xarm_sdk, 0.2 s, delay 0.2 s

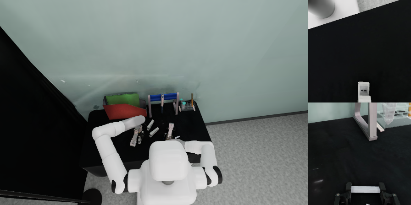R 522 -143 14, 88 -29 -37, -31 -95 1, 48. L 412 166 62, -9 3 -100, 29 96 0, 20. Camera -119 52 1247, 62 -3 -79, -7 -100 -2
right.set_servo_cartesian([522.2, -142.9, 13.9, 179.1, -68.1, -17.3])
right.set_gripper_position(592)
left.set_servo_cartesian([411.6, 166.2, 62.4, -180.0, -5.5, 163.3])
left.set_gripper_position(246)

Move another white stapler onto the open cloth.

right.set_servo_cartesian([520.9, -141.6, 12.3, 179.1, -68.3, -17.5])
right.set_gripper_position(754)
left.set_servo_cartesian([411.7, 166.2, 64.2, -180.0, -5.4, 163.3])
left.set_gripper_position(0)
